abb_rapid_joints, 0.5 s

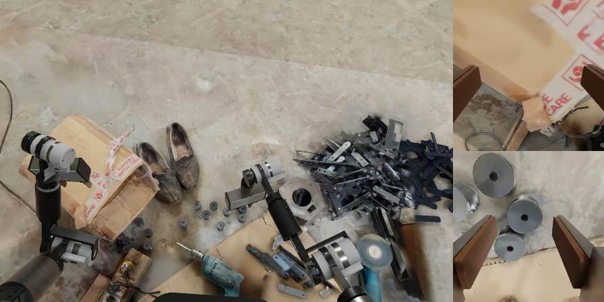R joints 150 -109 -113 -26 11 87 5, 547 -75 55, 1 0 -100, 38 -92 0, 41. L joints -127 -90 101 -111 -13 146 -21, 491 470 335, 2 -2 -100, 2 -100 2, 74. Camera 79 -25 1445, 45 2 -89, 7 -100 1
T_ROB_R: MoveAbsJ [149.7,-108.7,-112.9,-26.1,10.7,86.9,4.7], vmax, fine, tool0;
T_ROB_R: g_MoveTo 40.8;
T_ROB_L: MoveAbsJ [-127.3,-90.0,101.2,-111.2,-13.5,145.7,-21.3], vmax, fine, tool0;
T_ROB_L: g_MoveTo 74.0;

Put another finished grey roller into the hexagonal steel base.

T_ROB_R: MoveAbsJ [150.5,-109.5,-112.9,-19.0,10.8,80.8,4.0], vmax, fine, tool0;
T_ROB_R: g_MoveTo 41.9;
